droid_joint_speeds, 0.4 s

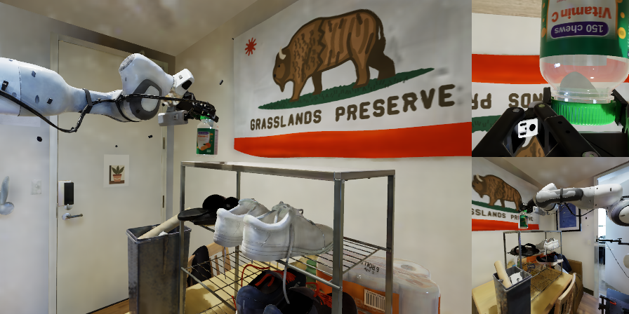R joints -122 -21 128 -73 20 157 -4, 788 227 792, 92 15 -35, -17 99 0, 59. Camera 279 -504 662, 66 75 -1, 75 -66 2

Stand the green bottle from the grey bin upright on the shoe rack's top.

[0.01, 0.01, 0.00, -0.05, -0.01, 0.04, 0.00, 0.78]
